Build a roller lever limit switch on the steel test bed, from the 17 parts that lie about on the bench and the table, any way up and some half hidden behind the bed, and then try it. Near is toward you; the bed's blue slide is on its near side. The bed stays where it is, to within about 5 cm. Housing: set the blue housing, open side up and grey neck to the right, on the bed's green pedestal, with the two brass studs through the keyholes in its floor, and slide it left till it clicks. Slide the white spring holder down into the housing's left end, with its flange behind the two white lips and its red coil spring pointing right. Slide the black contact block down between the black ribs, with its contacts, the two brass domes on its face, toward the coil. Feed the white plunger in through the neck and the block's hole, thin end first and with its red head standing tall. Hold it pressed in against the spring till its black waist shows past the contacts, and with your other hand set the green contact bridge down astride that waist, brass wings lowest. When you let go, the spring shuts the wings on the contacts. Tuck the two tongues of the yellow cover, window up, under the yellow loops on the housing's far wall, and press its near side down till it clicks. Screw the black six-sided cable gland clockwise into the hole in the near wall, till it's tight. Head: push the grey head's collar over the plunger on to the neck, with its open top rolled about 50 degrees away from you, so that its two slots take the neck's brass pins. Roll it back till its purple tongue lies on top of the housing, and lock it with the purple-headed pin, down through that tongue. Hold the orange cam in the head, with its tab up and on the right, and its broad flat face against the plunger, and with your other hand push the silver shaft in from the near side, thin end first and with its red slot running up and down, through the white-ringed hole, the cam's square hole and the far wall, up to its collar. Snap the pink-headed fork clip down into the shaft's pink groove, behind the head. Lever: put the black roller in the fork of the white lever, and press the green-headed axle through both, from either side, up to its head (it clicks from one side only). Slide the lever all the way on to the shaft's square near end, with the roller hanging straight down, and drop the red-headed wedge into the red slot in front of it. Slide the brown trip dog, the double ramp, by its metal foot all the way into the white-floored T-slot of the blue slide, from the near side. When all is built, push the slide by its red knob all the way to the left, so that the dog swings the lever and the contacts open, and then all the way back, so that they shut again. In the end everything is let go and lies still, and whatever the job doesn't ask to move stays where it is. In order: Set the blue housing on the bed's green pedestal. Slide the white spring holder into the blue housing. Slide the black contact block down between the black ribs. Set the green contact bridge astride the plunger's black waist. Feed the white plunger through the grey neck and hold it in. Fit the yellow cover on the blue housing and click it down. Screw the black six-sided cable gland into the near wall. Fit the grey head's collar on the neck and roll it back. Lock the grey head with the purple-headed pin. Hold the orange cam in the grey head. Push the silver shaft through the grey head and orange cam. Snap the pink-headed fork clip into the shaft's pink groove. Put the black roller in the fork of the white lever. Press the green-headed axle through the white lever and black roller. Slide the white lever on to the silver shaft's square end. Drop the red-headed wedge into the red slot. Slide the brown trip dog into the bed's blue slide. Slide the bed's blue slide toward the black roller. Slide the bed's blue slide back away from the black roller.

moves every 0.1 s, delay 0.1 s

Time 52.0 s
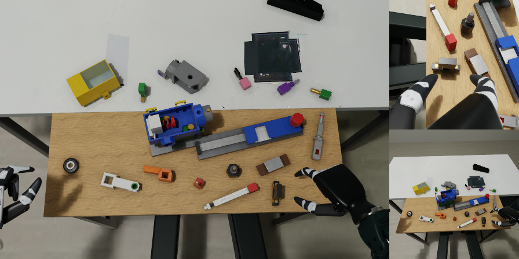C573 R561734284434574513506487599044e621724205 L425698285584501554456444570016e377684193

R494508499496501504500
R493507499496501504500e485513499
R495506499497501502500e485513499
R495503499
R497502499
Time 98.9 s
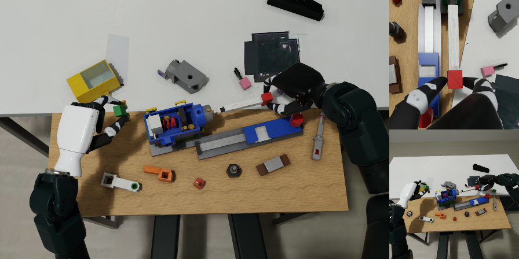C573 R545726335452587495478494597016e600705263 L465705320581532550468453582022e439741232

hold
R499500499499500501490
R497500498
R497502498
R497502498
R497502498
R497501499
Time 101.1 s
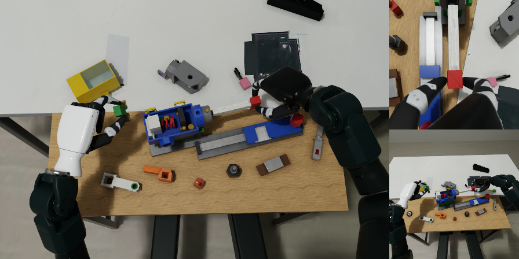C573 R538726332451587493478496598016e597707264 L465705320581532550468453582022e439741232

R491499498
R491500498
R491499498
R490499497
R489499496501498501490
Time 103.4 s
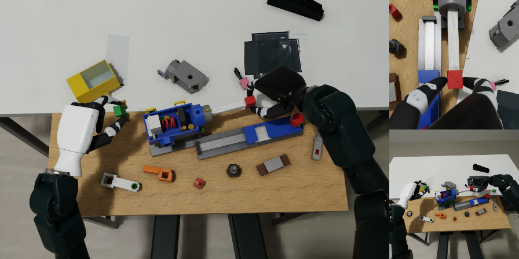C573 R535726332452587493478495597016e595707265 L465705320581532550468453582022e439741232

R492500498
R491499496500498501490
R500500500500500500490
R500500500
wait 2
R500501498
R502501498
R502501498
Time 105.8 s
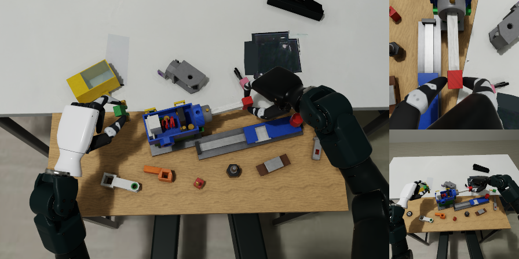C573 R533726332452587493477495597016e594707265 L465705320581532550468453582022e439741232

R484496490501497504490
R482496490501498503490
R480497490501497502490
R481497492501497500490
R485497493
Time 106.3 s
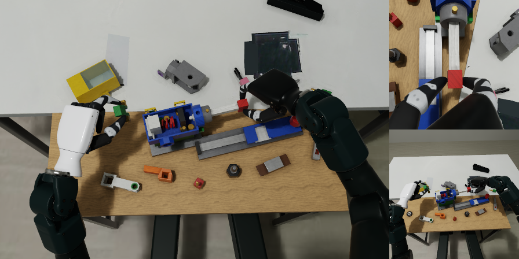C573 R530726331450587494478494597016e593709264 L465705320581532550468453582022e439741232

R484497492500496503490
R500500500500500500490
hold
hold
hold
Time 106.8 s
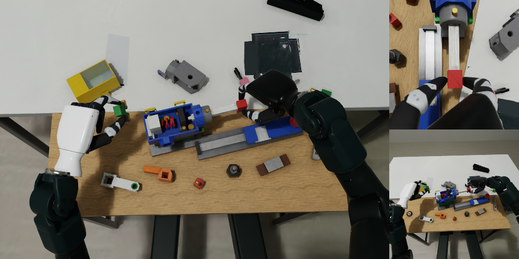C573 R530726330451587495478493597016e593709264 L465705320581532550468453582022e439741232

R500500500
R501501501
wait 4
R499500500
R498500499
R496500499
R494500499
R493500498
R492500498
R492500498
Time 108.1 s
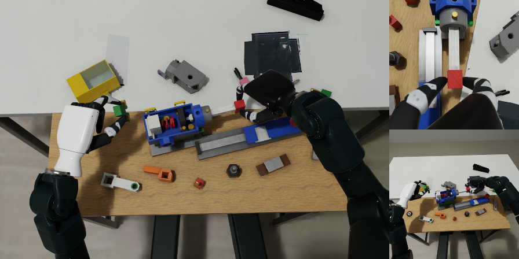C573 R528726330451587494478494597016e592709264 L465705320581532550468453582022e439741232

R491500498
R491500498500498500490
R491499497
R491500497500498501490
R490500496
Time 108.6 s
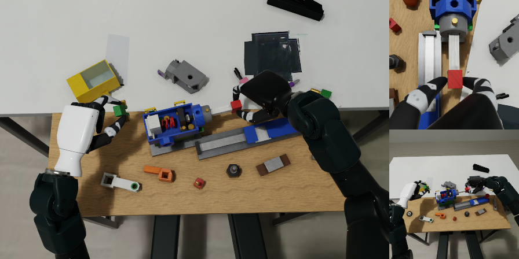C573 R526726330451587494477493597016e591709265 L465705320581532550468453582022e439741232

R490500496500498501490
R489500496
R489500496
R488499496
R488499495
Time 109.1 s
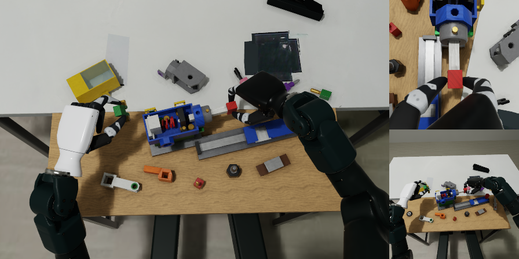C573 R524726329450586494476493597016e589710265 L465705320581532550468453582022e439741232

R488499496
R489499496
R489499496
R489499496
R489499496
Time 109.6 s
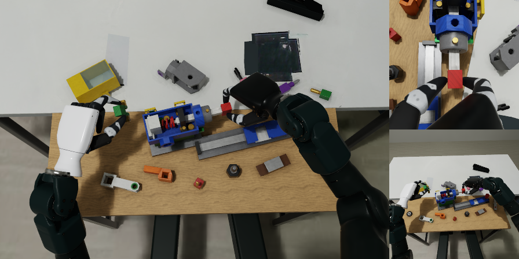C573 R521726329450586494476493597016e587710265 L465705320581532550468453582022e439741232

R489499496
R489499496
R488499495
R488499495500498500490
R491499496
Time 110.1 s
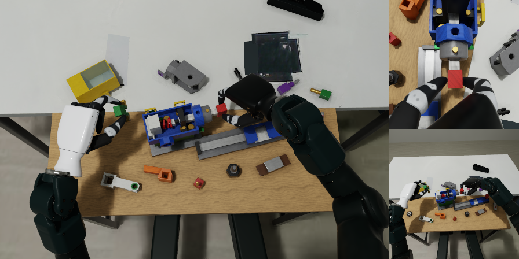C573 R518726328450586494476493597016e586711266 L465705320581532550468453582022e439741232

R493499497
R494499497
R494499497
R494499497
R494499497
R495499497
R496500497
R496500497
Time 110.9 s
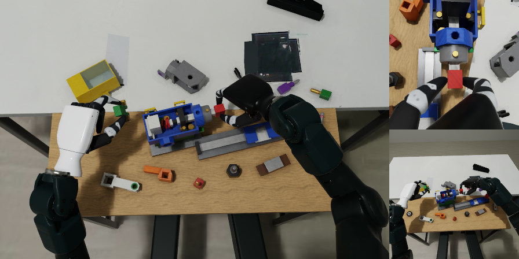C573 R517726328450587494476493597016e585711266 L465705320581532550468453582022e439741232

R496499497
R497499498
R497500498
R497500498
R498499498 L494510505497501499490
R498499498 L489520510494502499490
R498500498 L488512522495506498490
R498500498 L488496531499509498490
R498500498 L491490524501506499490
R498500498 L502471518506505500490
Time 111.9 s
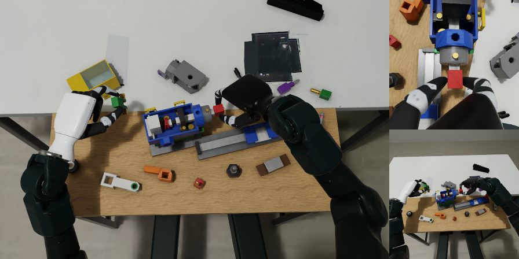C573 R516726328450587494476493597016e585711266 L461710328586533540475460588022e434737238

R499500499 L514454514511508499490
R499500499 L522443512513511499490
L524441508513510499490
L527444502511510499490
L530446497510510499490e501479527
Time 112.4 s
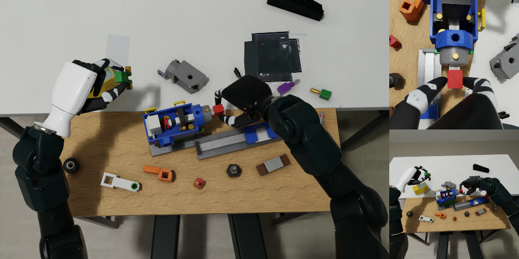C573 R516726328450587494476493597016e584711266 L469689333591525533485446583022e433729251

L533448491507509498490e504480525
L534449487506508497490
L532462484499504496490
L531476483492500494490
L521499488488494497490
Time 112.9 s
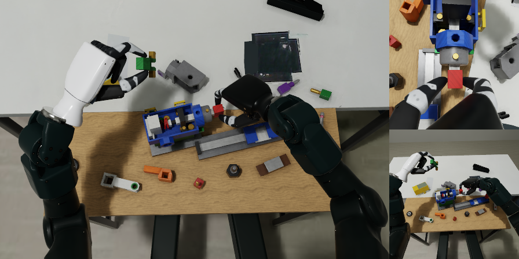C573 R516726327450587493475493597016e584711266 L481669329595518524490442581022e436721261

L511517493487491500490
L505530495486491503490e524512494
L504537495486492505490e531514492
L506526495491496502490
L506525494492497504490
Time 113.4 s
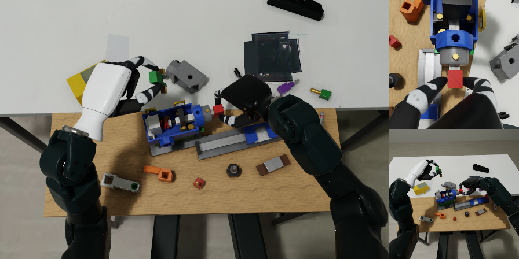C573 R516726327450587493475493597016e584711266 L487679326590528533479463590022e447725260

L504533495491495508490e517509492
L506532494491496507490e521509492
L511531491492498508490
L510532491492498510490
L510531491493499510490e520508490
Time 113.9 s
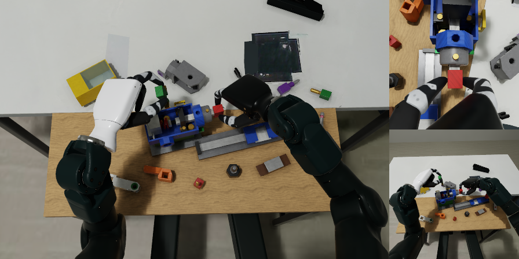C573 R516726327450587493475493597016e584711266 L488691325584542535475472593022e454728257

L507519494496500505490e524505493
L508514494497501503490
L505515495497500505490
L504517495496500506490
L503515495497500505490
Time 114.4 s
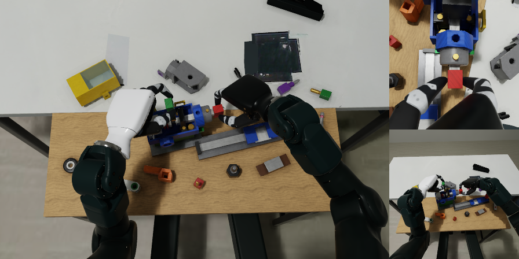C573 R516726327450587493475493597016e584711266 L492702322577555532478476595022e459731254

L500511497498500504490
L500509498
L499509499
L499510499e516506491
L499510500e521506491
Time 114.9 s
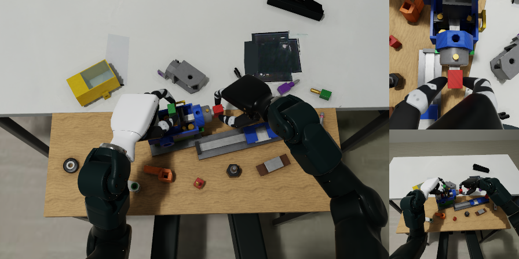C573 R516726327450587493475493597016e584711266 L493707321575559530480477595022e457732252

L501509500
L500507500
L499504500
Le506501498
Le506500499
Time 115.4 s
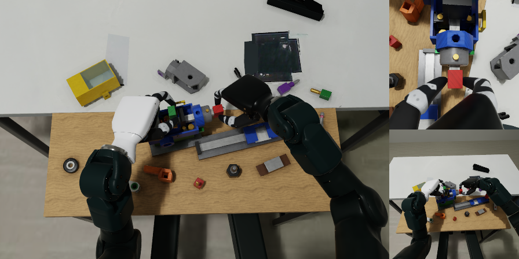C573 R516726327450587493475493597016e584711266 L493709321575559530480477595022e462734250

hold
hold
hold
L499503499
L499506499
L500505499
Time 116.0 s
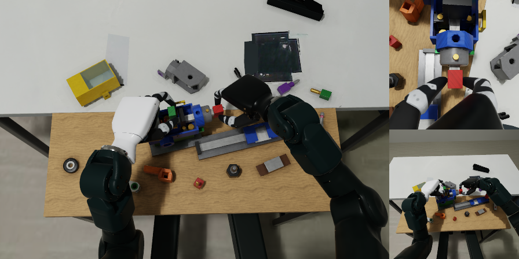C573 R516726327450587493475493597016e584711266 L493710321575559530479477595022e463734249

L500506499500500501490
L500506499
L500505499
L500503499
L501500500
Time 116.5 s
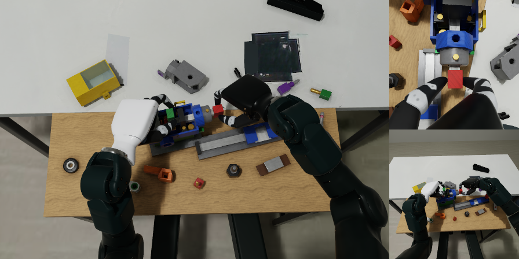C573 R516726327450587493475493597016e584711266 L492713320574560531479478595022e463735247

Le506499501
Le506499501
hold
hold
hold
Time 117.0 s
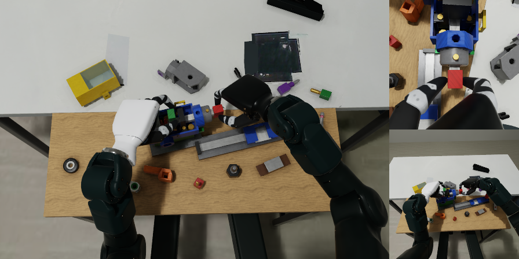C573 R516726327450587493475493597016e584711266 L492713320574560530479477595022e464735247

L500502500
L500503501499500500490
L500503501
L500503501
L500503500
L500503500
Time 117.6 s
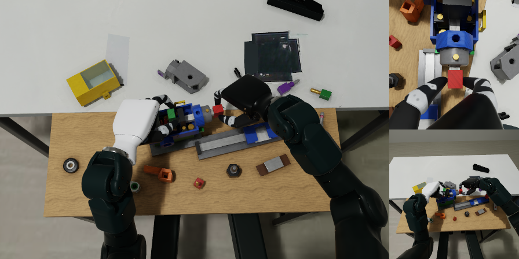C573 R516726327450587493475493597016e584711266 L492714321574560530479478595022e464736247

L501504499
L501504499
L501505499
L500505500
L500505499
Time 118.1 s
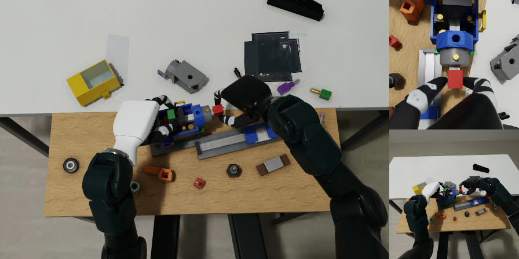C573 R516726327450587493475493597016e584711266 L492715321574560531479478595022e464736246

L500500500
L500500500500500500490
hold
hold
L500499499
L500498498
L500498498
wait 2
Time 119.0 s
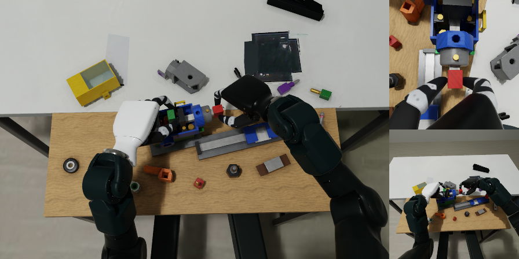C573 R516726327450587493475493597016e584711266 L492715320574560531479477595022e464736245

hold
L500500499
L500502499
L500504499
L500505499
L500507499
L500509498
L500511497
L500500500500500500490
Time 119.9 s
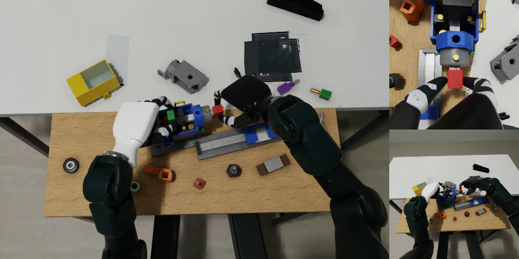C573 R516726327450587493475493597016e584711266 L492715320574558532478475594022e464737244

L500500500
hold
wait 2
L499499500500500500490
L498497501
L499495503
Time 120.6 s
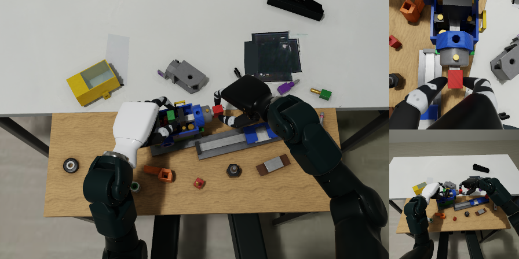C573 R516726327450587493475493597016e584711266 L492715320574559532478475594022e464737244

L501494504498501499490
L501494504
L500494503
L500495502
L500497502
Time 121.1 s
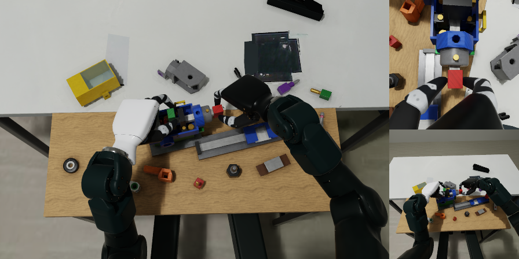C573 R516726327450587493475493597016e584711266 L492714321575559530479478595022e464736246

L500498501
L500498501
L499498501
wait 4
L502502500500499501490
L503505499
L502507499
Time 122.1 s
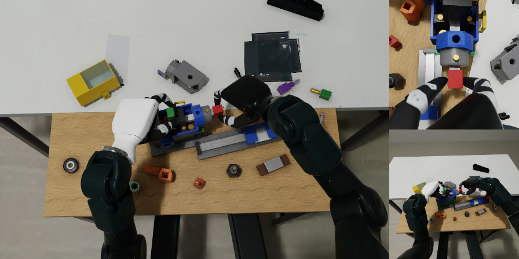C573 R516726327450587493475493597016e584711266 L492713321575559531478477595022e464736247

L502507499
L501507499
L501506499
L501507499
L501508499
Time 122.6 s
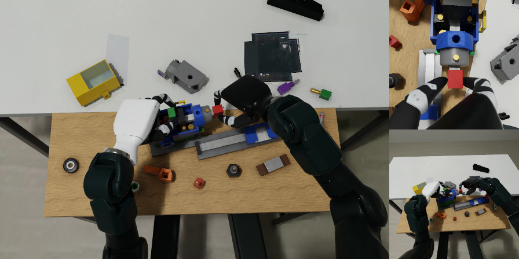C573 R516726327450587493475493597016e584711266 L492714321575558532478476594022e465736245

L501510498
L501511498
L500500500500500500490
hold
hold
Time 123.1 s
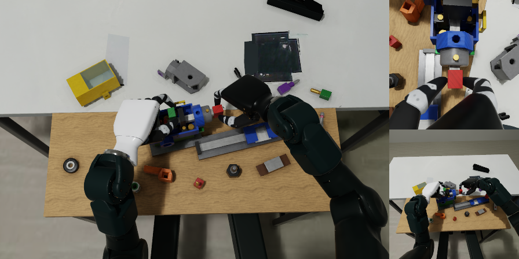C573 R516726327450587493475493597016e584711266 L492714321575557533477475594022e465737245

L500503499
L499500500
L498498500500500500490
L499496498499500501490
L500494496498499502490
L501493496497499502490
L502494498
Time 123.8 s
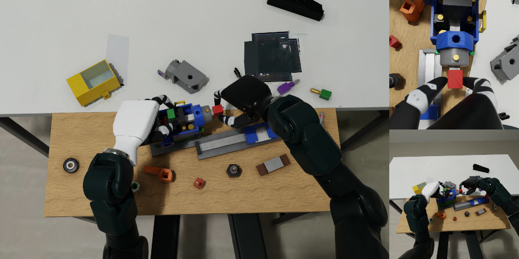C573 R516726327450587493475493597016e584711266 L492714320574560531477478595022e465736246

L501495500
hold
hold
hold
hold
hold
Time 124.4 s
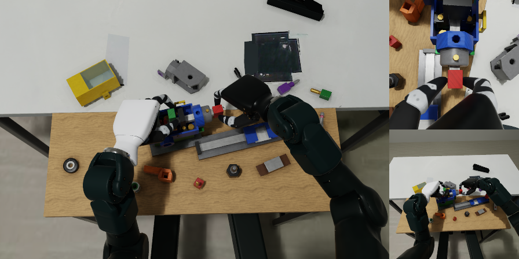C573 R516726327450587493475493597016e584711266 L492712320573560531477479595022e465735247

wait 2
L500503500
L500506499
L500507499
L501507499
L502505499
L502505499
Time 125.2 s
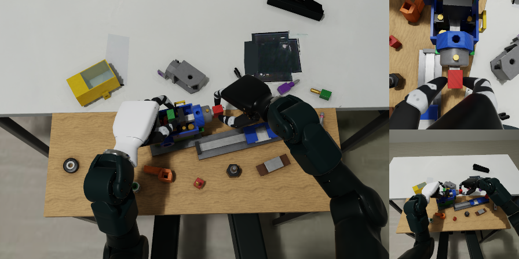C573 R516726327450587493475493597016e584711266 L492713320573560532477478595022e465736246

L501505499
L501505500
L501505500
L502505499
L501505499
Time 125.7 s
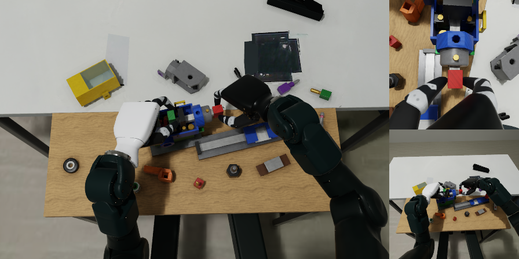C573 R516726327450587493475493597016e584711266 L492715320573560532477478595022e465736245

L501505499
L501506499
L501507499
L501507499
L501506499
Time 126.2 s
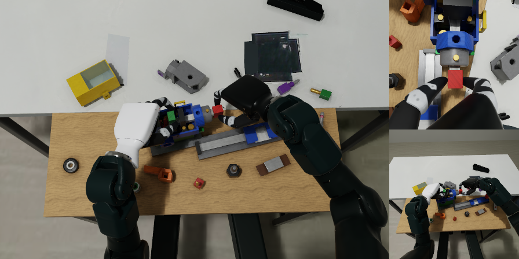C573 R516726327450587493475493597016e584711266 L492716320573560533476477595022e465737244

L501506499
L501507499
L501508499
L501509499
L500500500500500500490
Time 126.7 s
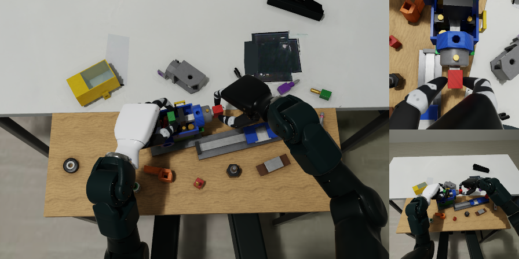C573 R516726327450587493475493597016e584711266 L492717320573560533476476594022e465737243

hold
hold
L500502499
L500501501
L500500502
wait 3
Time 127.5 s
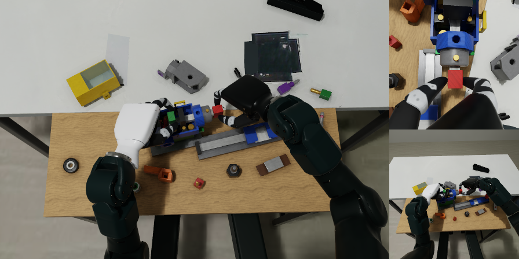C573 R516726327450587493475493597016e584711266 L492717320573560533477477594022e465737243

hold
L500502500
L501503500
L500504500
L501505501
L501506500
L501507499
L501507498
L501508498
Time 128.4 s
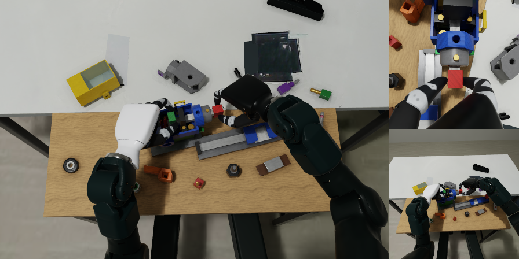C573 R516726327450586493475493597016e584711266 L492718320573560533476476594022e465738242

L501507499
L500500500500500500490
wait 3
L500501500
L499500500
L499500500500500500518
L500501500500500500518
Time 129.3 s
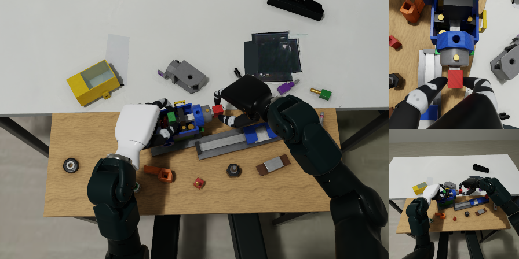C573 R516726327450586493475493597016e584711266 L492718320573559534476475594022e466738241

L500500500500500500514
hold
hold
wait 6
R502500500 L496497498
R503500500 L493494496
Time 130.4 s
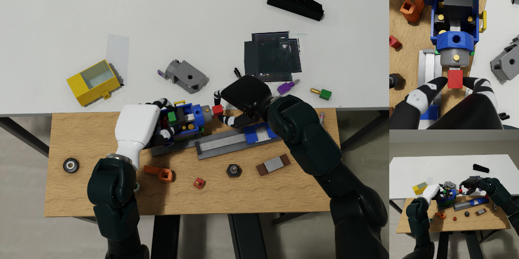C573 R516726327450586493475493597016e584711266 L492718320573559534477475594028e465738242

R504500500 L492494496
R504500501 L492492497
R505500501 L494492497
R506501501 L494491497
R506501501 L495492497
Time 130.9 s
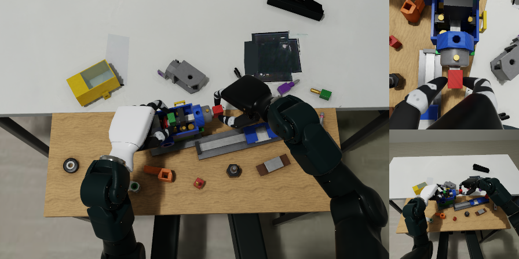C573 R516726327450586493475493596016e585711266 L489716319573560533477476594028e463738243

R506501501 L496493498
R508501502 L498495499
R509501502 L500496499
R509502502 L500497499
R508501501 L500497499
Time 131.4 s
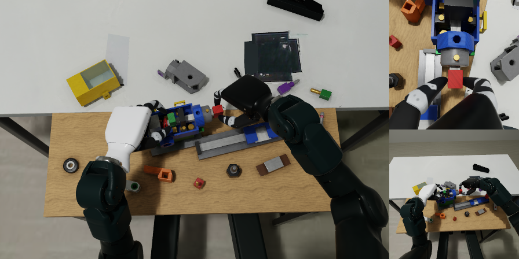C573 R516726327450586493474493596016e585711266 L488715318573560534476476594028e462738243

R508501501 L500498500
R508501501
R507501502
R507500502
R507500502
R508501501
R506501501
R503501500
R504500501500500500530
R505501501500500500530
R505501501500501499518
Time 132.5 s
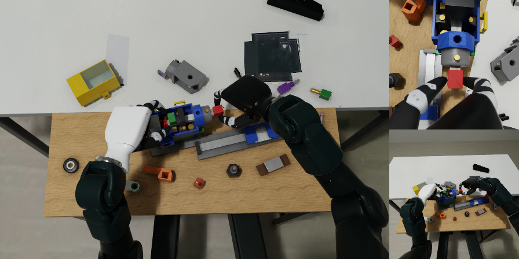C573 R516726327450586493474493596018e585711266 L488715318573560534477476594028e462738243

R510503506500504498505
R510504507499504498500
R510504507499504498500
R508503506500503499500
R506502504
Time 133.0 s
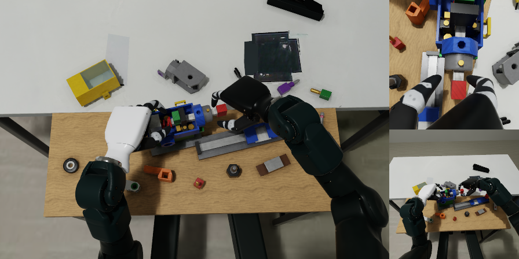C573 R515726326449586491472493596034e585711266 L488715318573560534477476594028e462738243

R504501503
R502500502
hold
hold
hold
R505492501 L488494505498498499540
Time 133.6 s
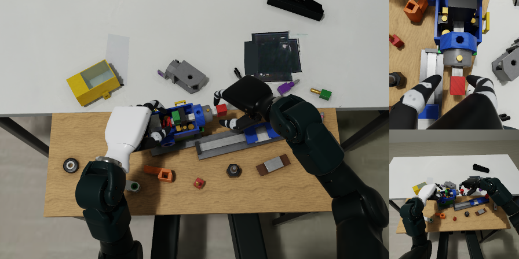C573 R516726326450586492473493596034e586710266 L488715318573560534477476594028e461737244

R510484502 L475488511496497499540
R512481502 L469485514495496499540
R516479498503502503500 L466489516496497499525
R520479493506503507500 L462496516496498502513e458485514
R525481490506504508500 L461498517495497501500
